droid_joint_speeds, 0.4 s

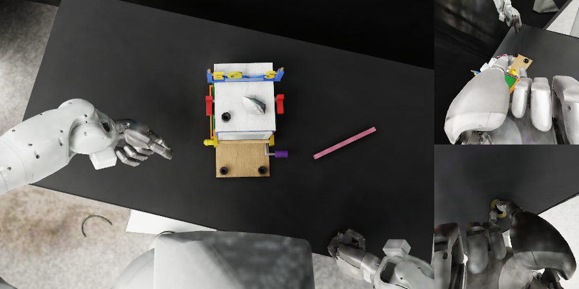R joints 71 -86 -30 101 142 -33 -9, 228 -316 10, 59 2 -81, 11 -99 5, 9, tips -41 -85 193, -39 -100 193, -24 -78 96, -5 -82 91, 16 -87 80. L joints 61 -64 1 91 -7 24 -30, 319 186 151, -33 -93 -18, 13 14 -98, 26, tips -45 77 196, -44 111 196, -25 77 99, -5 79 94, 14 83 85. Camera 245 48 1012, 15 4 -99, 24 -97 0

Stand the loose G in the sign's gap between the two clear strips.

[-0.06, 0.00, -0.02, 0.10, 0.19, 0.26, -0.01, 0.90, 0.000, 0.000, 0.000, 0.000, 0.000, 0.000, 0.000, 0.000, 0.000, 0.000, 0.000, 0.000, 0.000, 0.000, 0.000, 0.00, 0.00, 0.00, 0.00, 0.00, 0.00, 0.00, 0.70, 0.000, 0.000, 0.000, 0.000, 0.000, 0.000, 0.000, 0.000, 0.000, 0.000, 0.000, 0.000, 0.000, 0.000, 0.000]
